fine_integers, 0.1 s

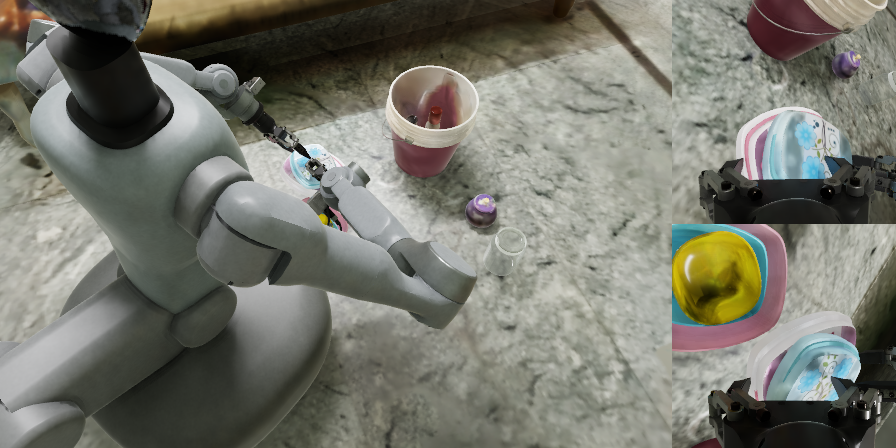R 416 71 181, 34 56 -75, -14 82 56, 92. L 429 167 188, 34 -57 -75, -12 -82 56, 92. Camera -167 -532 1332, 37 36 -86, 69 -73 0
41615,7051,18085,-361,26344,8428,9221,42915,16720,18756,24800,-109,4835,9223

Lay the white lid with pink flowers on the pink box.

38687,5589,18849,153,26175,8620,9166,40269,13532,18974,24607,-840,4552,9144
